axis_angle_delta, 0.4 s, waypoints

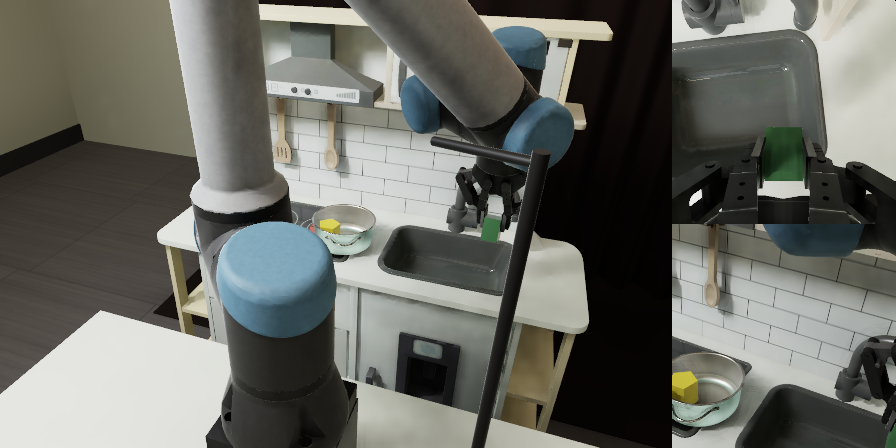R 403 -191 115, 21 -3 -98, -11 -99 1, 25. Camera -379 -203 520, 82 30 -49, 35 -94 1

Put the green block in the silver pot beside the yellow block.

position: -1.5 16.2 -0.1; rotation: -0.24 -0.27 -0.93 25.4; gripper: 0.0
